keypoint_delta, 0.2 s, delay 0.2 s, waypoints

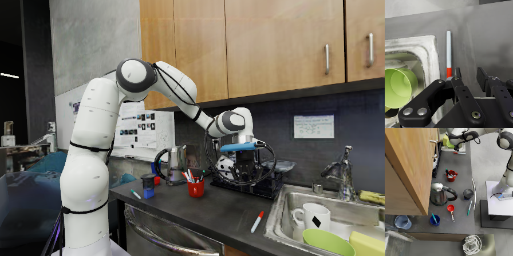R 208 267 615, -7 95 -29, -77 13 63, 31. Camera 377, 0 2 100, 100 4 0

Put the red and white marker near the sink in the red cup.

R545542496501500497495500503
